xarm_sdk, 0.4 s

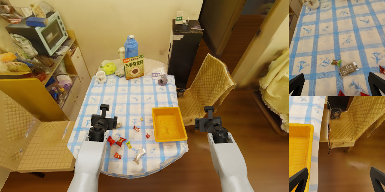R 600 -292 239, 79 -10 -61, -1 -99 15, 89. L 609 277 243, 81 6 -59, -4 -99 -15, 89. Base. Head 0 49. Camera 157 58 953, 66 0 -75, 0 -100 0
right.set_servo_cartesian([600.1, -292.4, 239.0, 166.4, -51.2, 10.2])
right.set_gripper_position(843)
left.set_servo_cartesian([609.4, 277.4, 242.7, -165.7, -52.8, -13.8])
left.set_gripper_position(845)
base.move(0.0, 0.0, 0.0)
head.move(0.0, 48.7)

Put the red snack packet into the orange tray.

left.set_servo_cartesian([609.4, 277.5, 242.7, -165.6, -52.8, -13.9])
left.set_gripper_position(842)
base.move(18.8, -8.1, 0.0)
